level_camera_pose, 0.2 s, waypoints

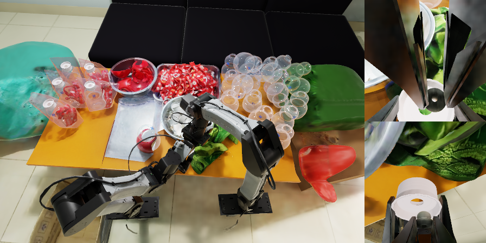R 45 787 337, -20 94 -29, 79 -2 -61, 15. L 33 814 331, 54 45 71, 79 0 -61, 48. Camera 889, 1 86 51, 100 -1 0
R511697334480594471579498439015 L508703333554545571579500439048

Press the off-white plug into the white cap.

R511701335479594472579499439008 L508703333555545571579501438042
